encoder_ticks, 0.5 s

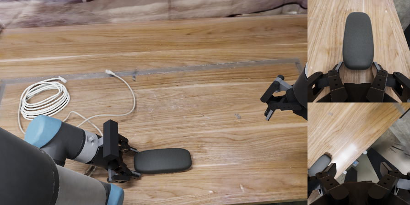R joints -202 -114 116 -93 -91 23, 345 -248 301, 0 -2 -100, -70 -71 1, 85. L joints -202 -62 136 -183 -128 61, 423 62 20, 1 -67 -75, -100 -1 0, 55. Camera 92 37 783, 57 -5 -82, -9 -100 0
-252,747,3373,993,1013,2309,85,-250,1343,3599,-36,590,2748,55

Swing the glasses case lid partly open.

-102,920,3428,755,1025,2664,85,-250,1343,3599,-35,590,2748,16
